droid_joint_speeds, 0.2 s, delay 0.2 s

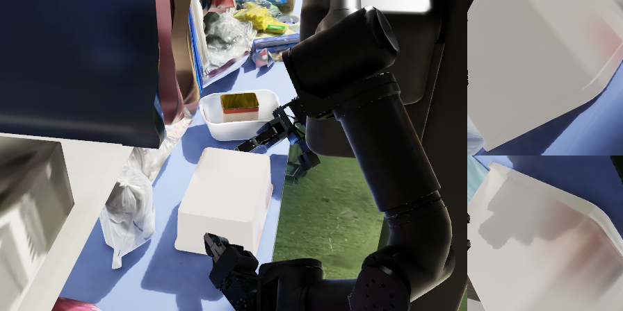R joints 41 -39 25 -93 112 20 -44, 192 -176 79, 69 72 -8, -39 47 79, 14. L joints 35 38 -24 -94 -118 10 43, 212 133 77, 58 -81 -7, 48 41 -78, 0. Camera 44 969 957, 12 -78 -61, -99 -15 0

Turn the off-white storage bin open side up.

[-0.03, 0.05, 0.04, 0.00, 0.06, 0.01, 0.05, 1.00, -0.02, -0.05, -0.04, 0.01, -0.04, 0.01, -0.04, 1.00]
